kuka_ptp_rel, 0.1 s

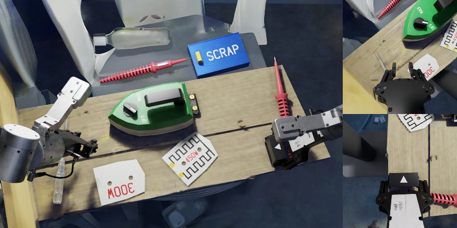R joints 54 72 -82 -97 29 4 54, 339 -222 81, 0 60 -80, 100 1 0, 56. L joints -82 61 98 -106 -92 50 5, 436 185 148, 29 -33 -90, -63 -77 8, 32. Camera 124 68 1119, 32 -7 -95, -22 -97 0

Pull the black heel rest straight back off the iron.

R: GRIP(14.6)
L: PTP_REL {A1 0.14, A2 0.63, A3 -0.30, A4 -0.70, A5 -5.34, A6 0.53, A7 6.36}
L: GRIP(32.4)
